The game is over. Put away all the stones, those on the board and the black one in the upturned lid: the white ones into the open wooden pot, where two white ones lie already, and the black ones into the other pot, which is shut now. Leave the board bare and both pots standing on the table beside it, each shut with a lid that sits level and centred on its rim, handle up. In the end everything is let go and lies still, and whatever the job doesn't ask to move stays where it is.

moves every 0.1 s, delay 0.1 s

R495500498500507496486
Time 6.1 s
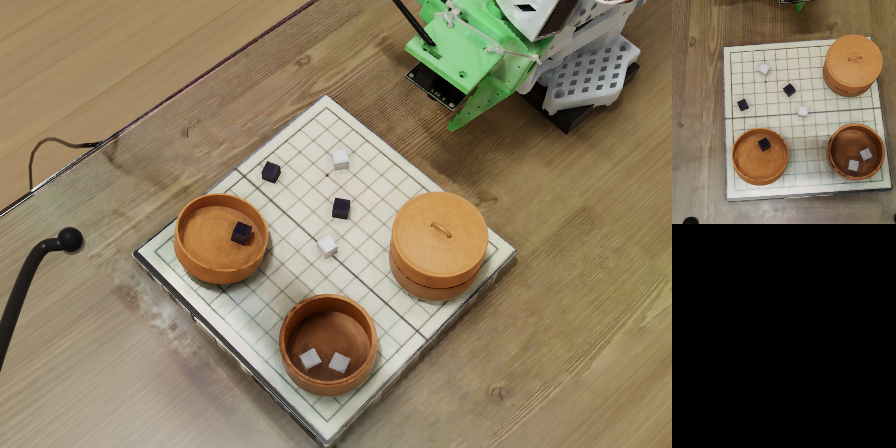C563 R518633336469592477577509436114

R489498496501513493486
R488499497502515490475
R488500496503515490483
R489501496503515490474
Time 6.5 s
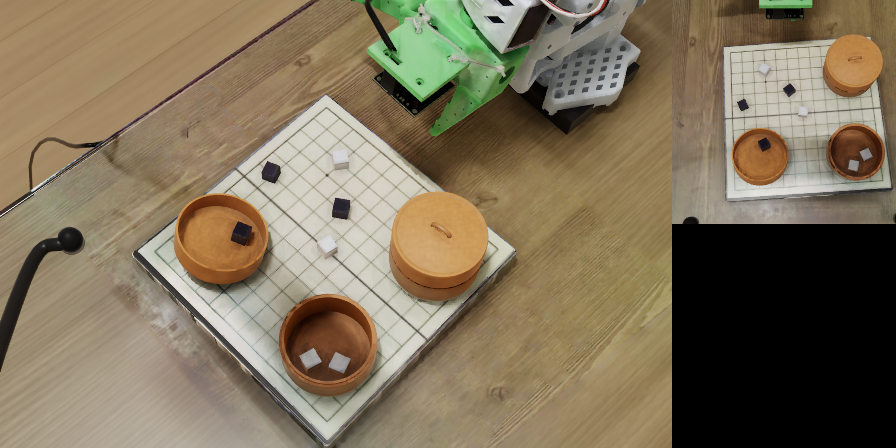C563 R515633335476596483565503424092

R488501496503514491482
R487500495503514491474
R487500495503514492482
R492500497502508495489
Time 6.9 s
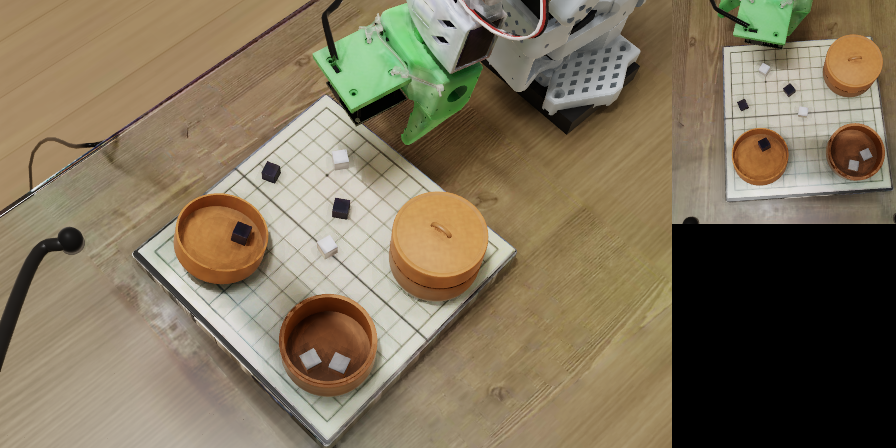C563 R511633334487599492546499411061

R493501497502508495482
R491500497503511494484
R493500498503508494489
R494500498502507495482
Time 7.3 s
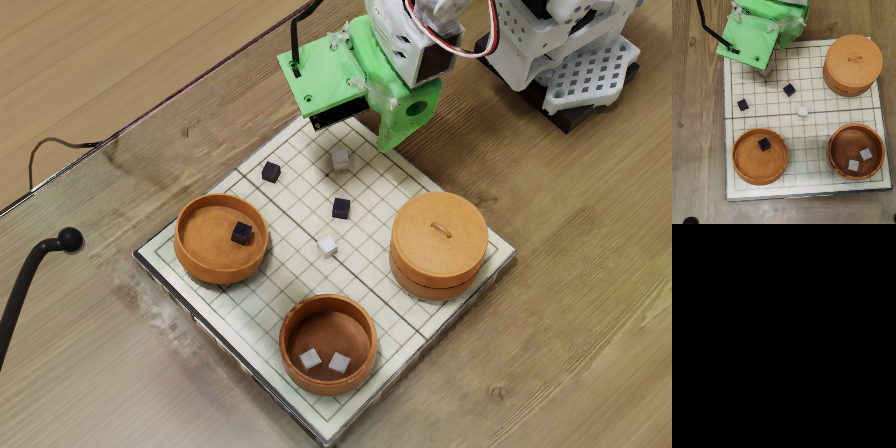C563 R508633333493600496533498406041

R493501497502508496484
R492501497502508496489
R493500498502506496500
R496500498501503498500
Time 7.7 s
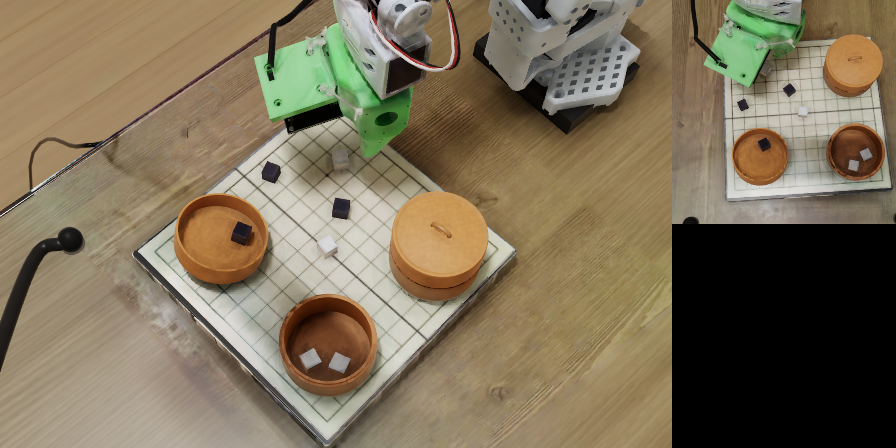C563 R505633332499600500522500402024

R498500499
hold
hold
hold
hold
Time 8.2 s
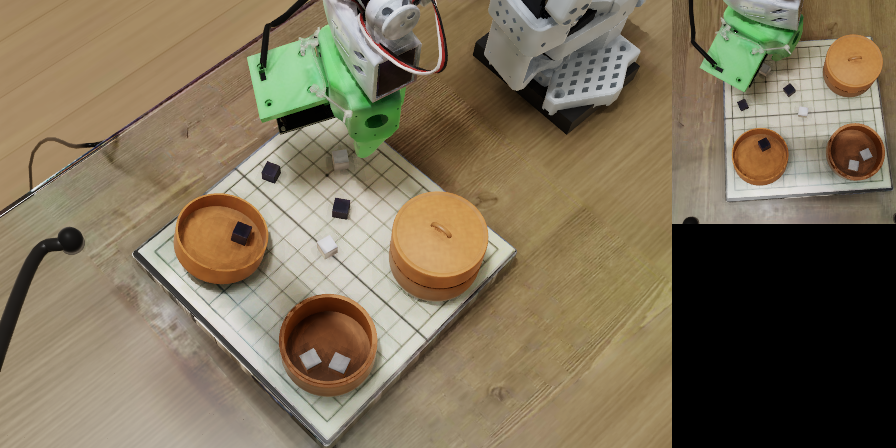C563 R505633332500600500519500402024

hold
hold
hold
R495501495500497500500
R491501491500495500500
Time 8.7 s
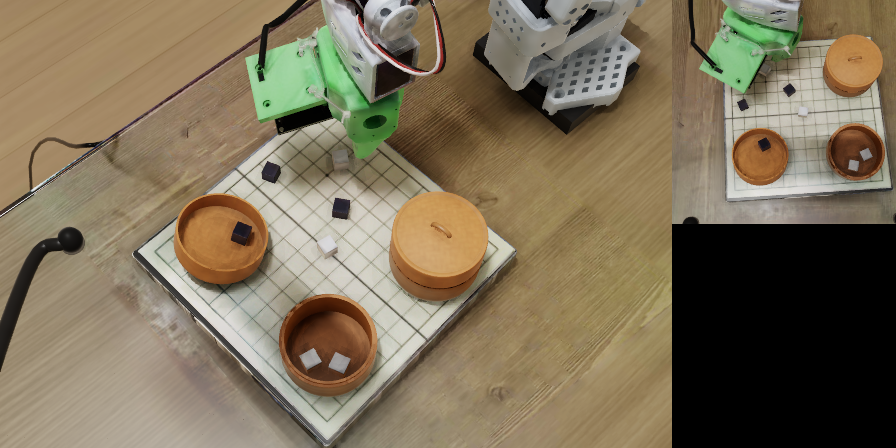C563 R504633332500600500519500402024

R493501493500496500500
R497505497
R500508499
R502509499
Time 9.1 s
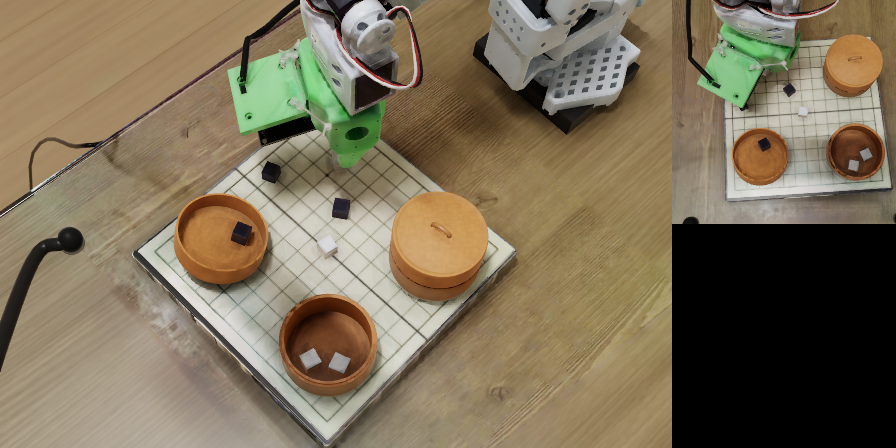C563 R502634330501600500520500402024

R502508499
R503509501
R502507500
R502505500
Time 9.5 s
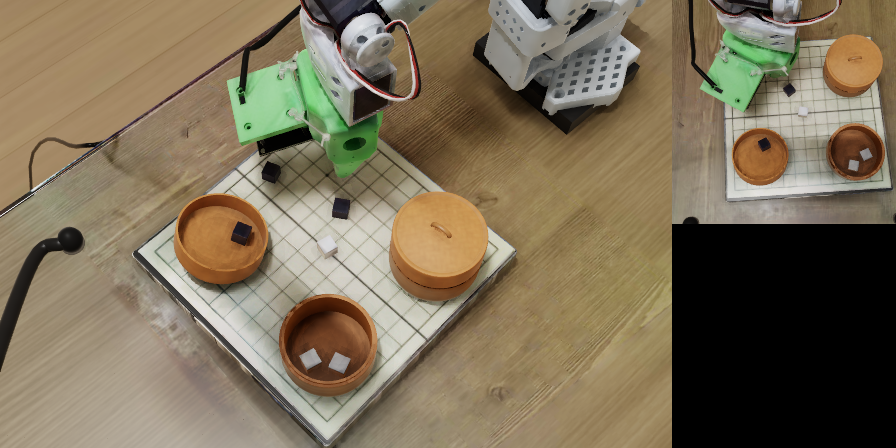C563 R502637330500600500520500402024

R502505500
R502504500501498499476
R502502500501498499476
R502501500500499499486
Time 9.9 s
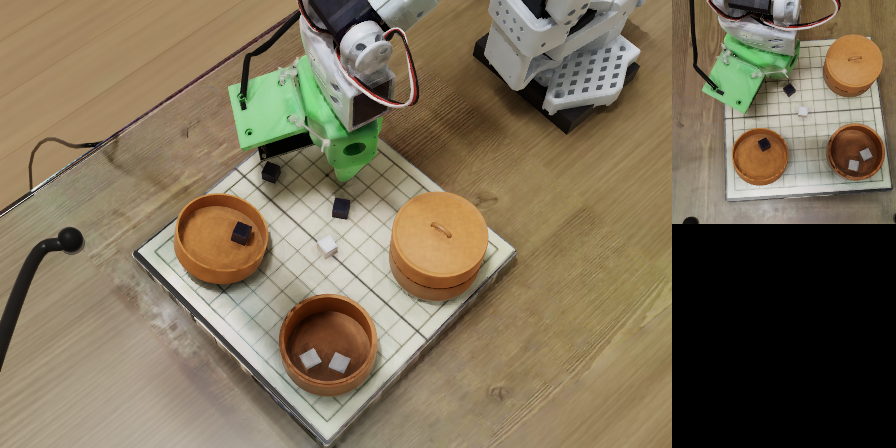C563 R502638330500600500521500402011

R501501499500499500492
R501501500500499500492
R501501500500499500492
hold
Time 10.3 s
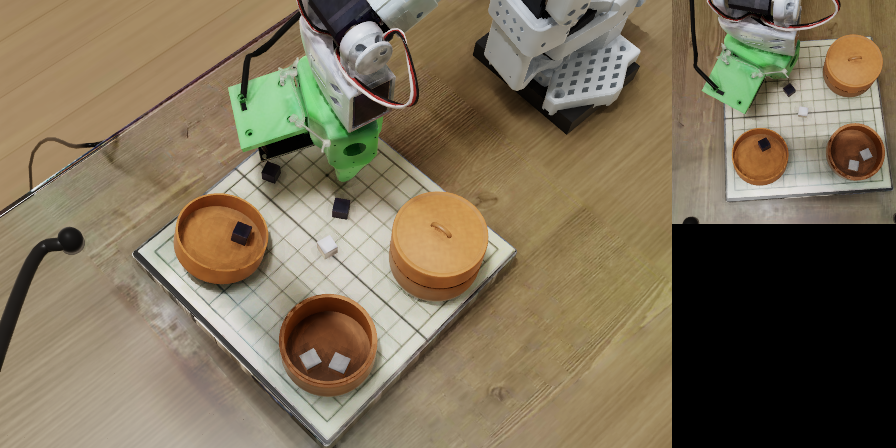C563 R502638330501600500521500402009

hold
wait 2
R499489499
R499478498499500501492
R497475485497495504492
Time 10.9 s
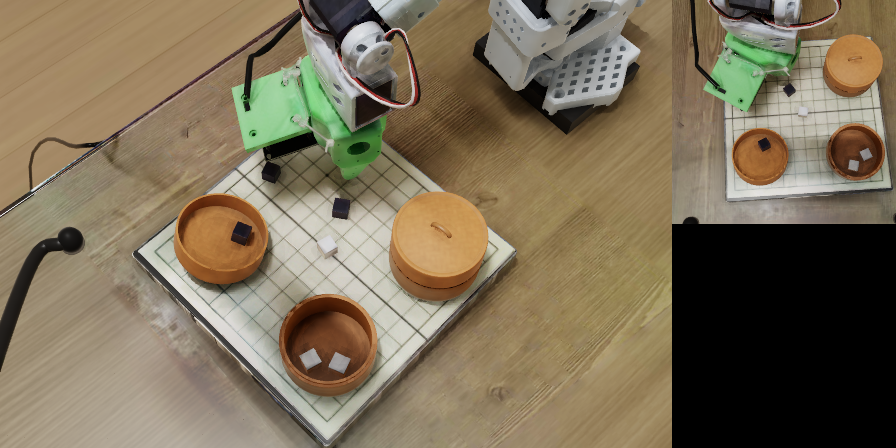C563 R503637330502600502521501402009

R496477472496490505492
R498486479498493503492
R499493477498493503492
R499494469496491504492
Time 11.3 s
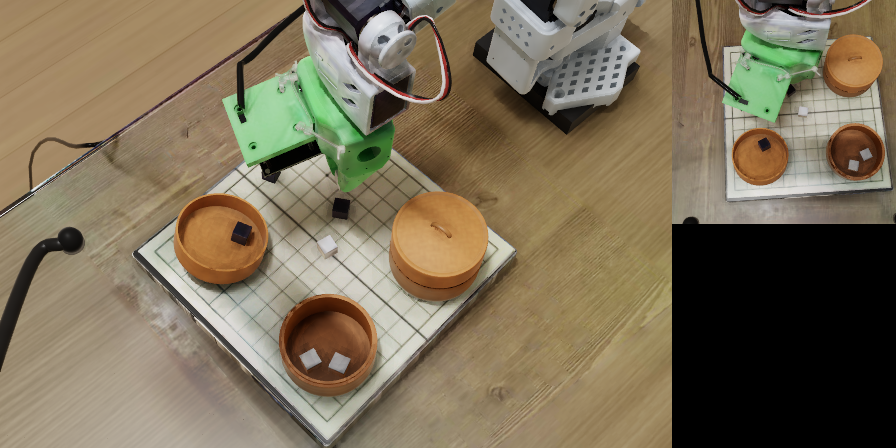C563 R501630322497600497534499406009

R499494474497492503492
R499497474497494503492
R497499467495493504492
R498500469495493504492
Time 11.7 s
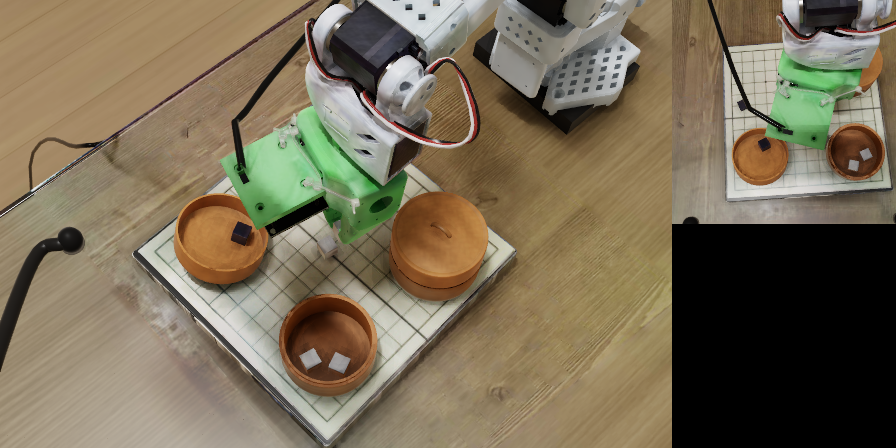C563 R501628310492599492546496411009

R499502474496495503492
R499503476496497502492
R499502478496497502492
R499501482497498501492
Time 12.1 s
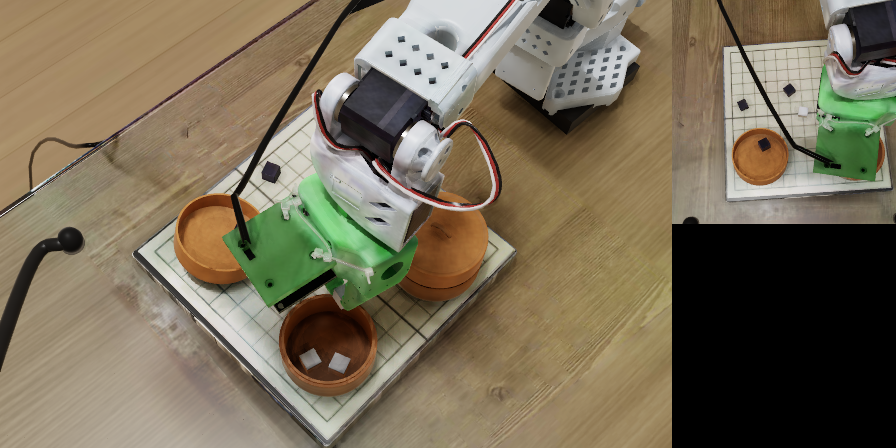C563 R501629300490599487554494416009

R500500488
R499504495
R499507499
R500508501
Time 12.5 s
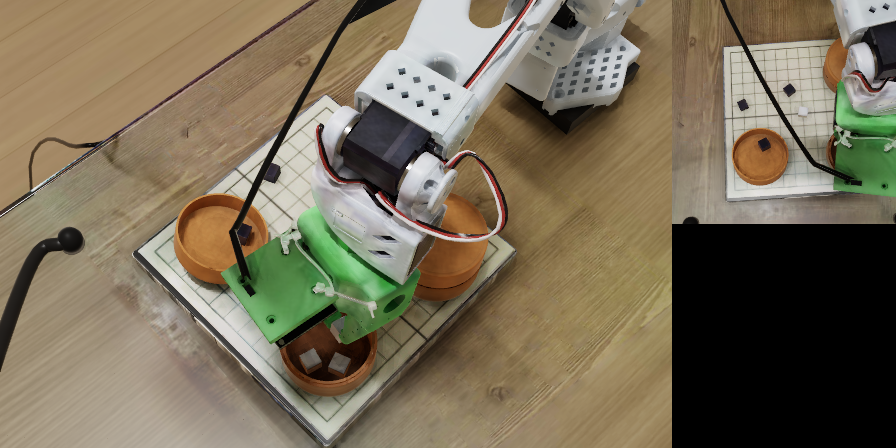C563 R500630296489598484556493417009

R500508501
R500507500
R500508501
R500507501
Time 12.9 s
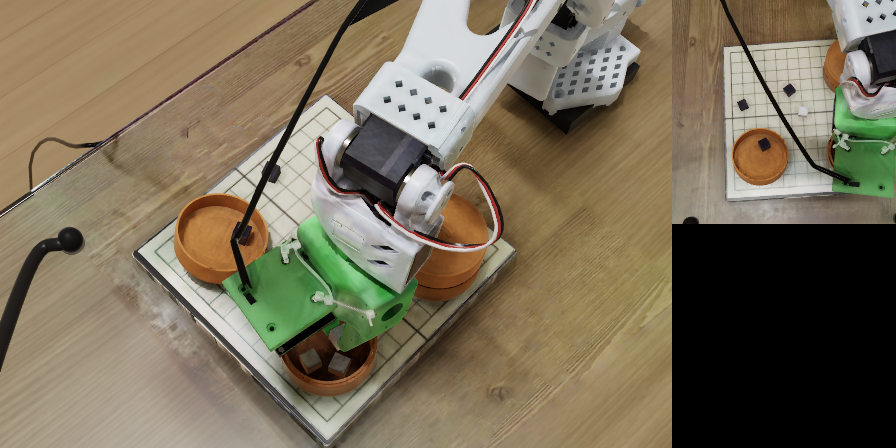C563 R500633296488598484556493417009

R500503501500501500514
R500501500500501500507
hold
hold
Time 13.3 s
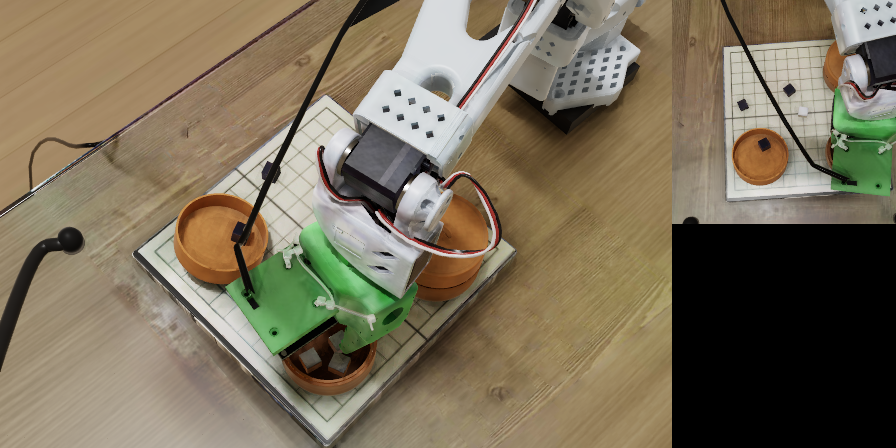C563 R501635296489598484556493417017

hold
hold
hold
hold
hold
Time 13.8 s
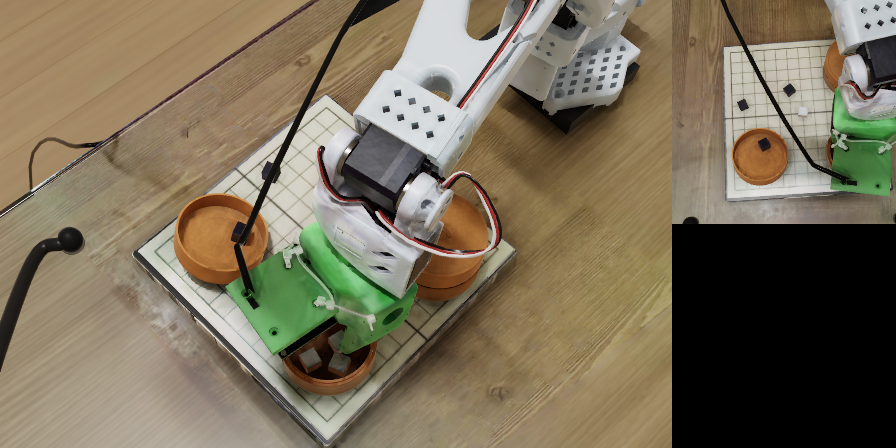C563 R501635296489598484556493417016

hold
R499487500499501501500
R499474499
R499480513503499499500
R499493525506497498500
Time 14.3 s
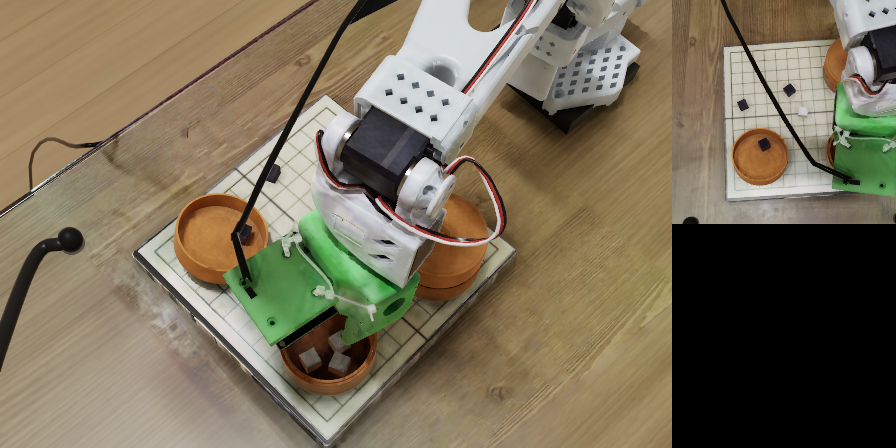C563 R501630296489598485555493417016

R501500529508498496500
R500499519505499497500
R500501515504499498508
R501503515504498497508
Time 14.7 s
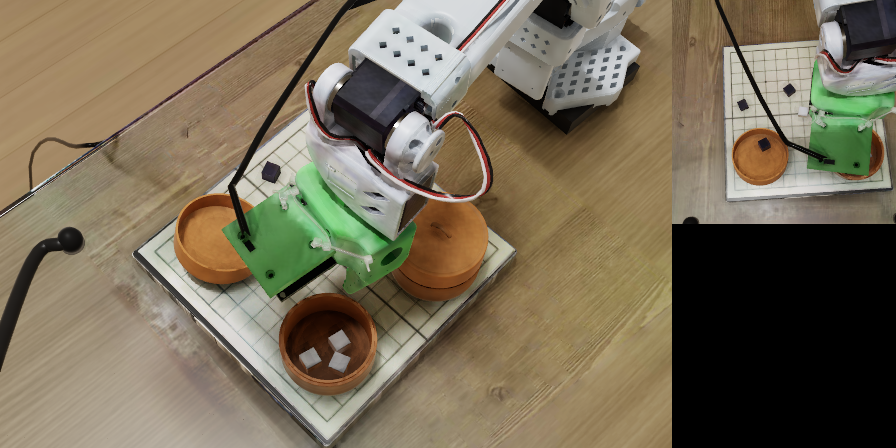C563 R501629305494600493556497417017

R500502514503499498506
R499501511502500499500
R500501509502499499500
R500501509
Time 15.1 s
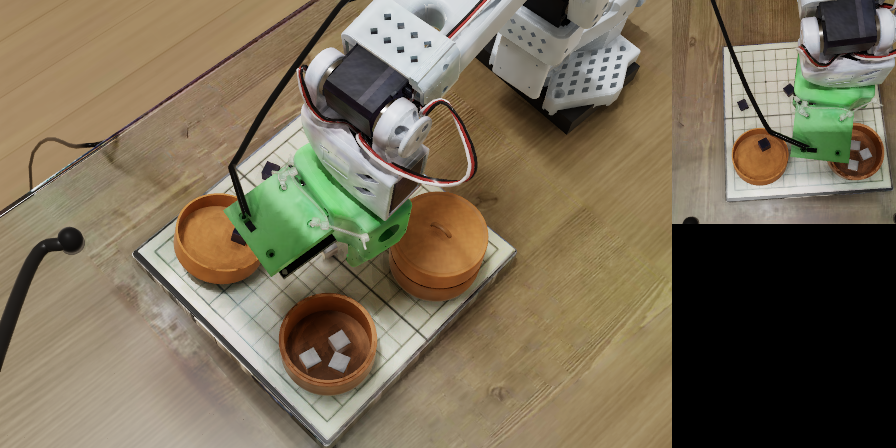C563 R502631310498600498556499417023

R499501509501499499500
R499501508502500499500
R499501506
R500500505
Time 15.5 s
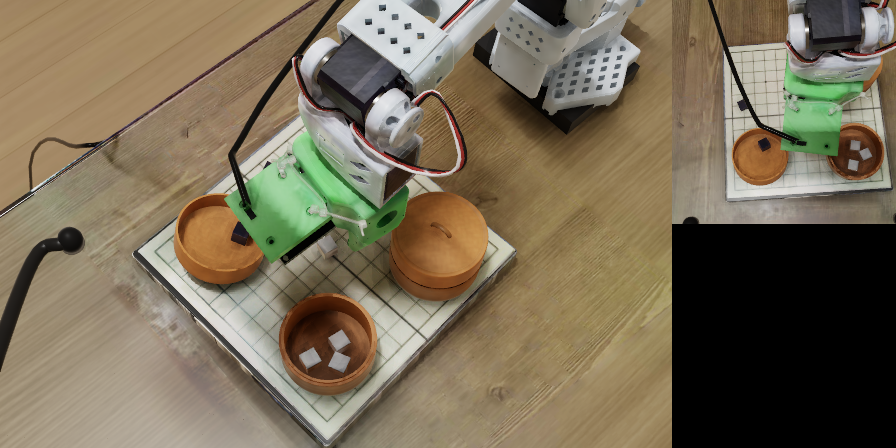C563 R502632313500600500556500417023

R500499502
hold
hold
R498499500
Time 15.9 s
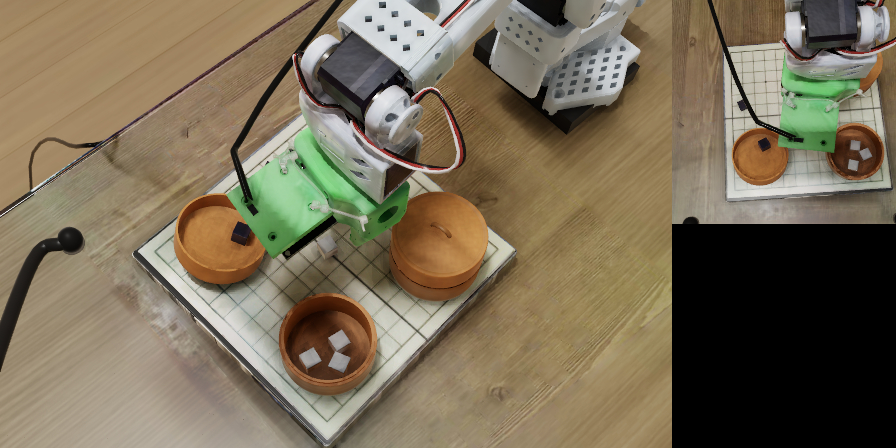C563 R502632314501600501556500417023

hold
hold
hold
hold
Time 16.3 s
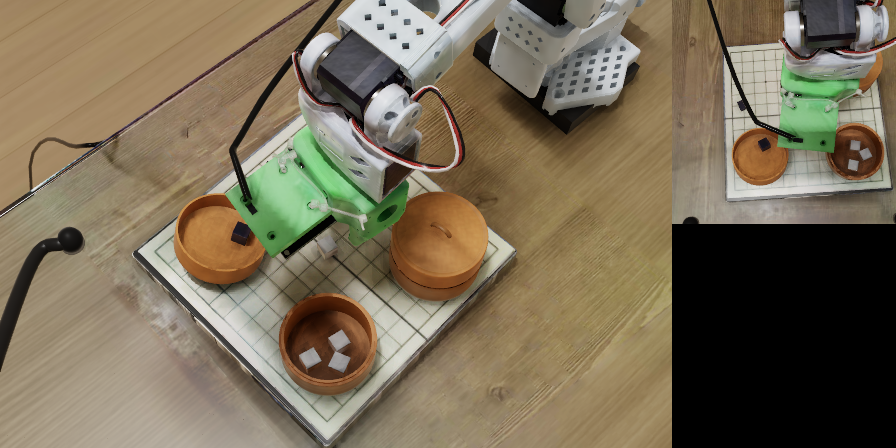C563 R502632314500600500556500417023

hold
R494503498500502500500
R489506497500503500500
R490507497500503500500
R496508498
R499509499
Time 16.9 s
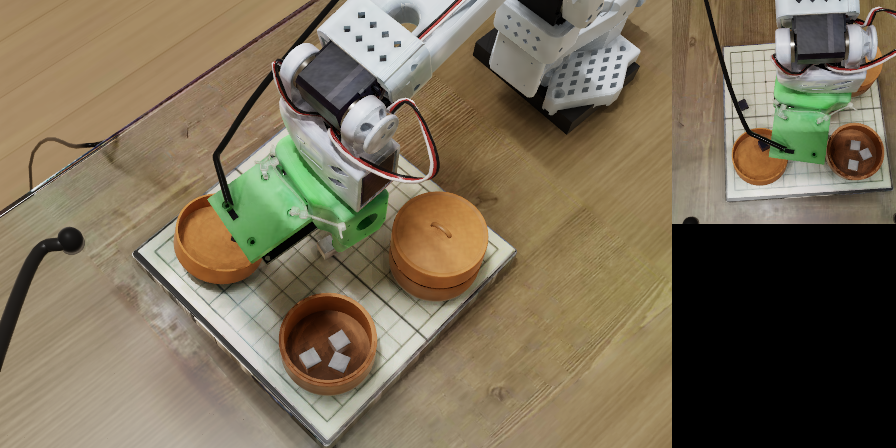C563 R499633313500600500554500416023

R500509501
R502509502
R502509502502501498500
R502508502
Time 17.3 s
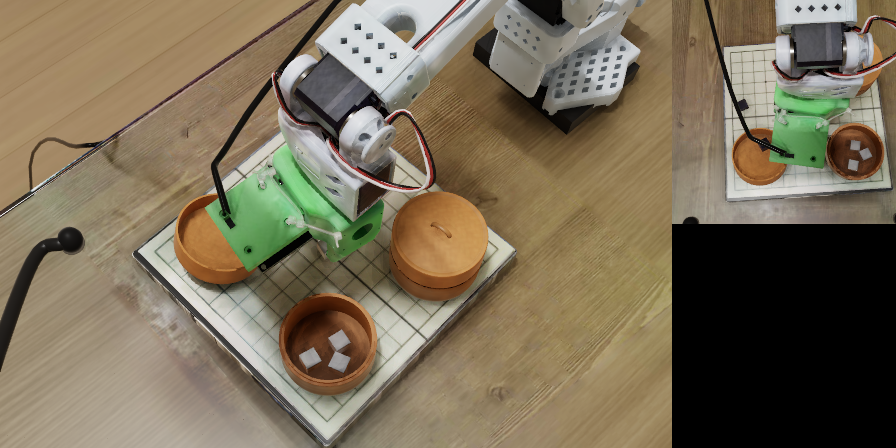C563 R499636312499600499554500416023

R501507501
R501505501
R501504501501500499476
R501503501501501499476
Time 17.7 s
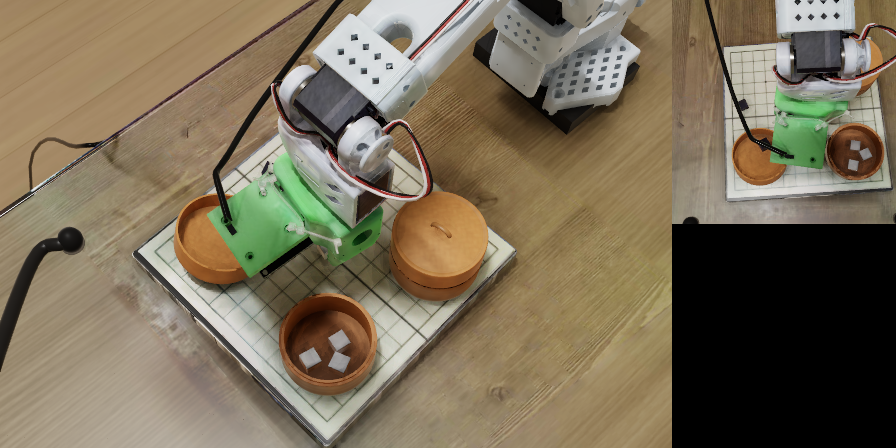C563 R499637313499600500554500416018

R501503501501501499486
R500502501501501499492
R501502501501500499492
R500502501501500499492
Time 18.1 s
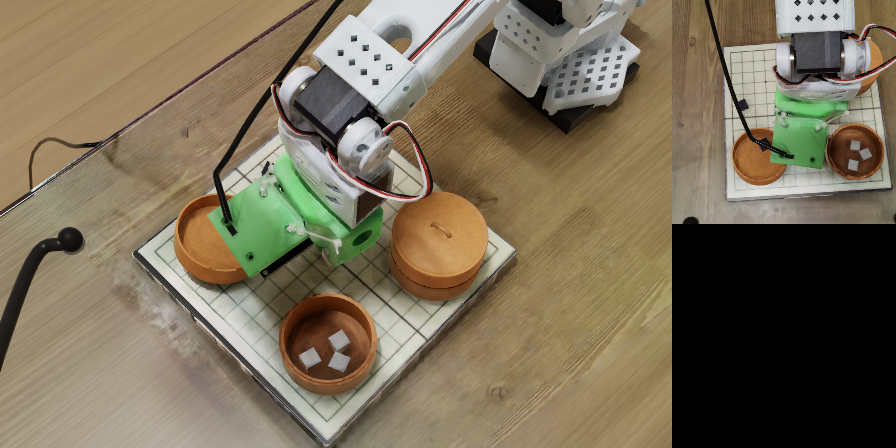C563 R499638313499600500554500416009

hold
hold
R501502501
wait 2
R500490501
R500480500
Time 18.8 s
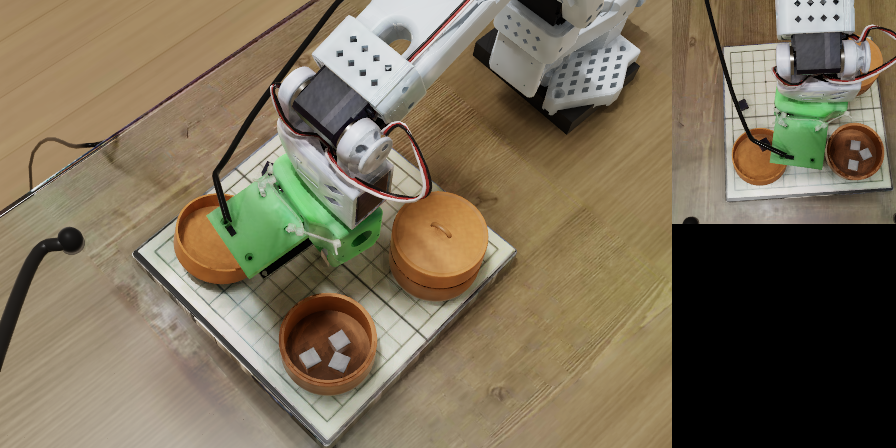C563 R499638313500600500554500416009

R500473486496492504492
R498469471493484507492
R499477465492481508492
R500490465492483508492
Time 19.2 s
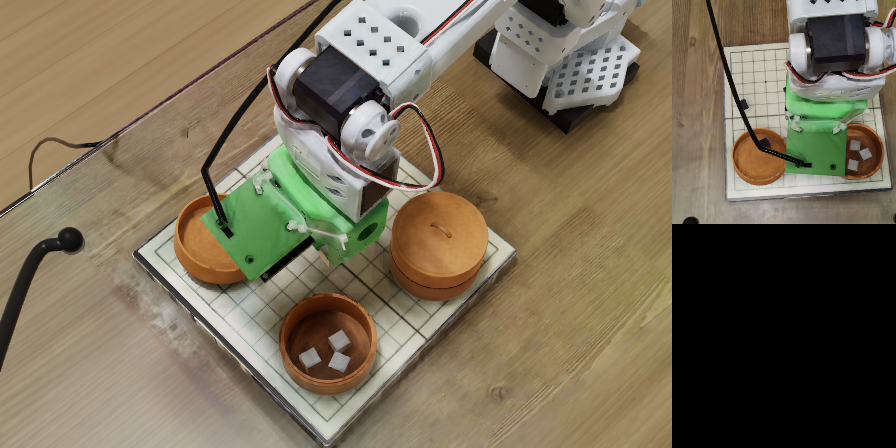C563 R498629307497600497563500422009

R501496479495489505492
R500497482495491505492
R498498479493491506492
R499498478493491506492
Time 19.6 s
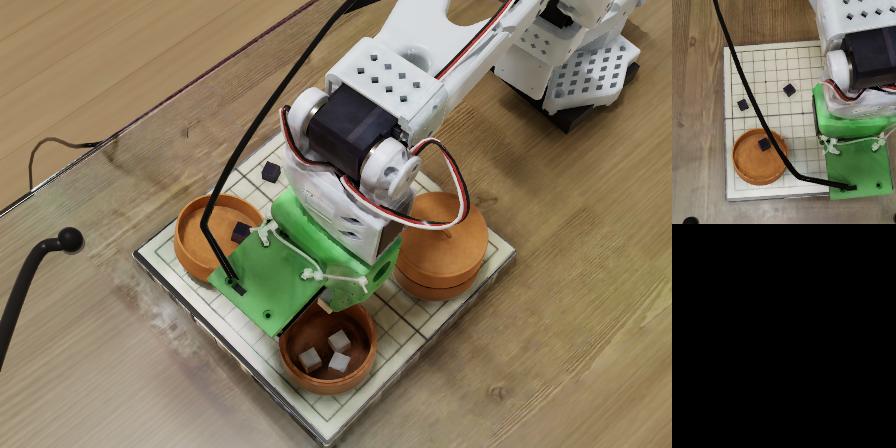C563 R498629299493599491573499432009

R500498482495492505492
R500496487496495503492
R501499493497497502492
R501502496498498502492
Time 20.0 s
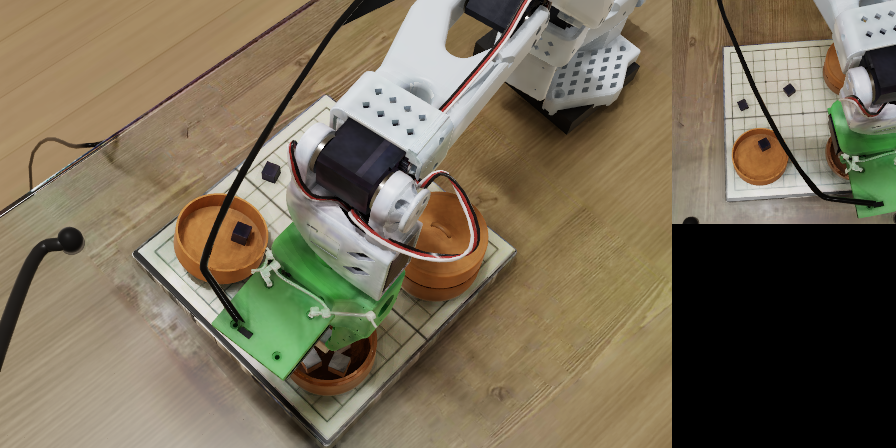C563 R497631294490599486578499437009

R502503498
R501500497497498502492
R502500497498498502492
R501500497498498502492
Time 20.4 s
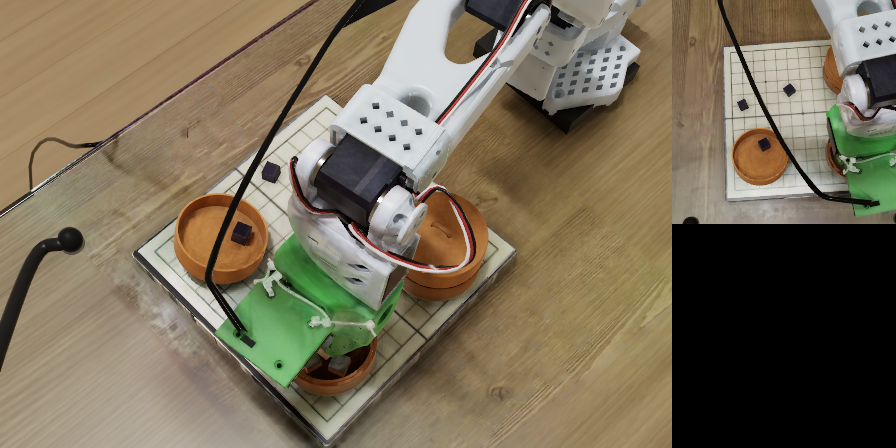C563 R498634294490599487578499438009

R501498497498498502514
R502497497498498501507
R502496497499499501505
R501495497
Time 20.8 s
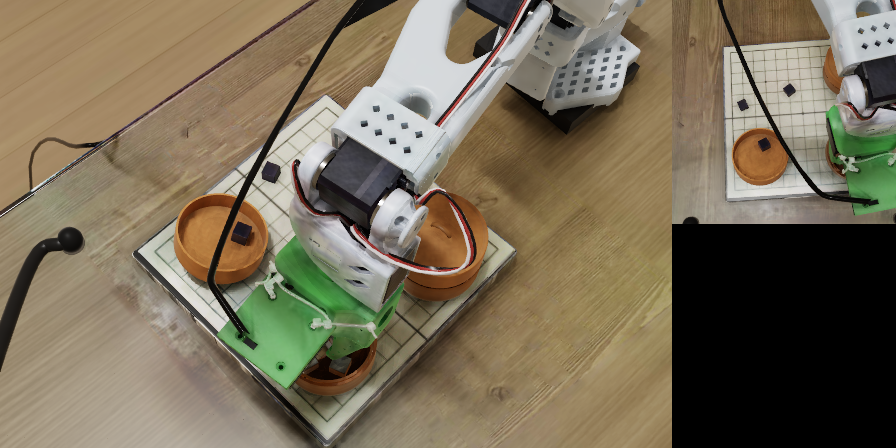C563 R498635294490599486578499438016

R501495496498498502500
R501495497
R500495497
R500496498
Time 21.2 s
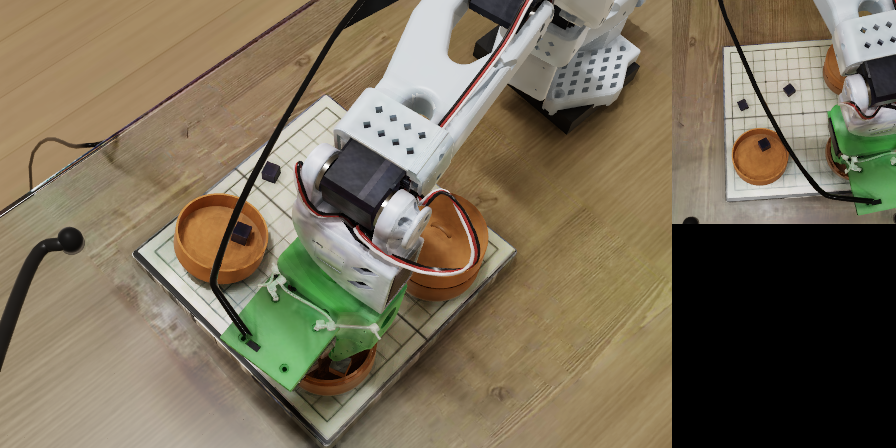C563 R498635294490598486579499438016

R500498499
hold
hold
hold
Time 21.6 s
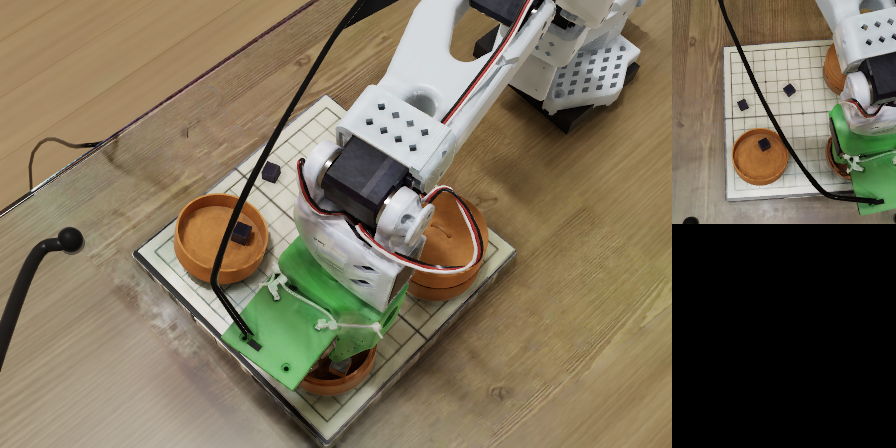C563 R498634294489598485579499439016

hold
R500489500500501500500
R501481501501500499500
R502485500502493500500
R504494500503485501500
R506501501505482500500
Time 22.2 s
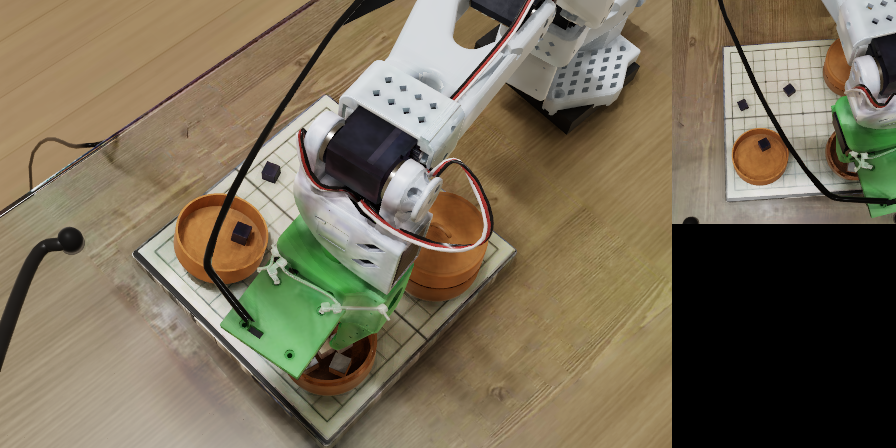C563 R498628293489598485584501445016

R506501501505483500500
R507501501505483500500
R506501501504482500500
R506501501504482500500
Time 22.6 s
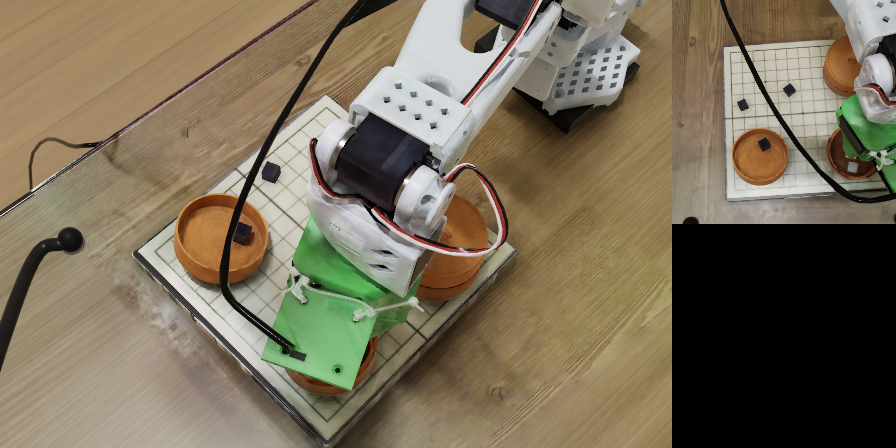C563 R500628293492599488595504469016

R506501502505483499500
R508502503506482499500
R508503503505482499500
R507502502504482499500
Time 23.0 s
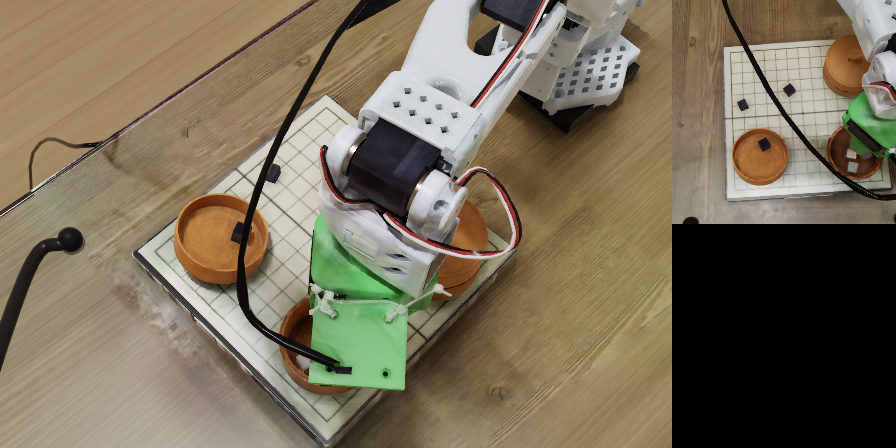C563 R503628294494599492600505496016

R506502502504482499500
R504501502503490499500
R502501501
hold
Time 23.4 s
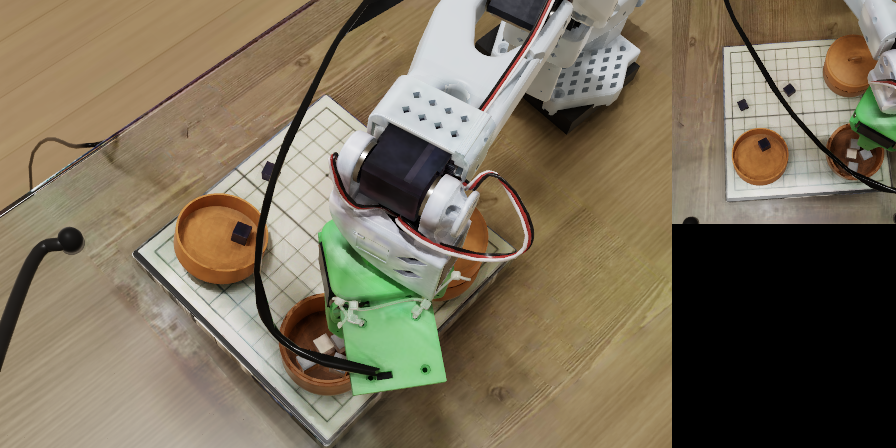C563 R504629294496600494599505515016

R501502501
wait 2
R500505501
R500509501
R500510501501501499500
R499508501
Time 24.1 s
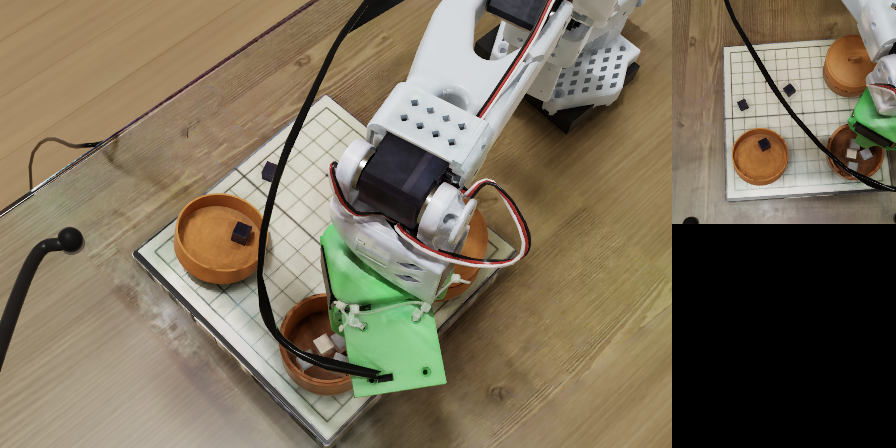C563 R505631295497600496599503515016

R498507500
R499509502
R499508502
R499506501
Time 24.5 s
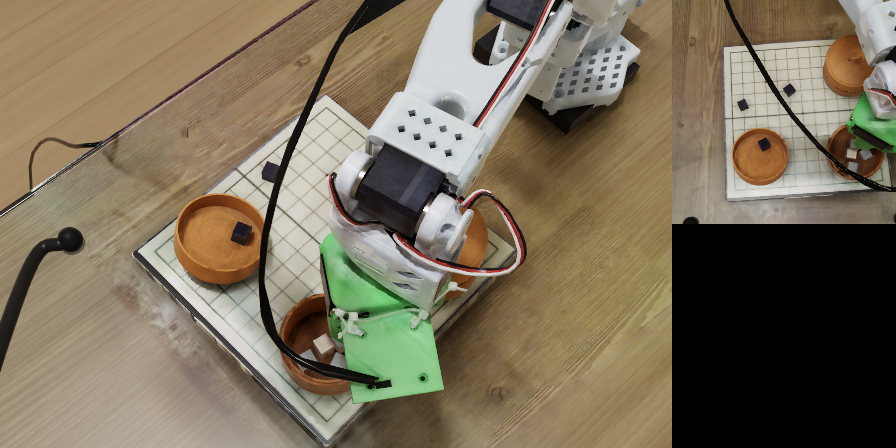C563 R505633294497600496599503515016

R500504501501501500484
R500503501501501499484
R499503501501501499492
R499503502
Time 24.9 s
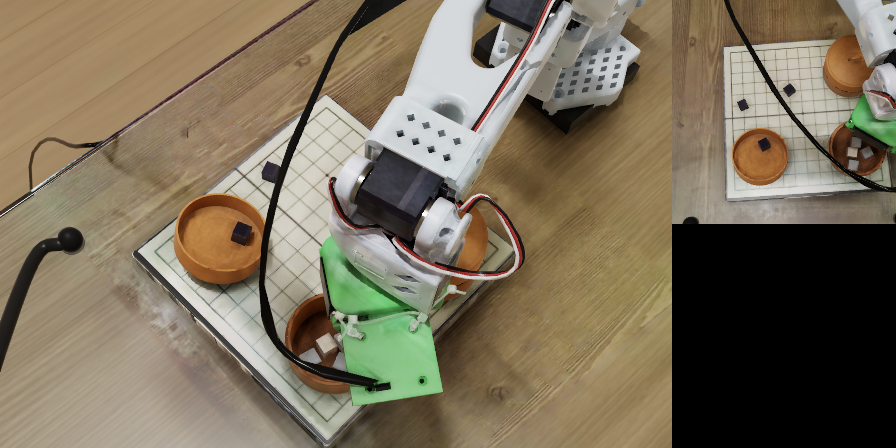C563 R505634294497600496599503515004

R500503502
R500502501
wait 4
R501496501
R501490501
R514489496501505499497
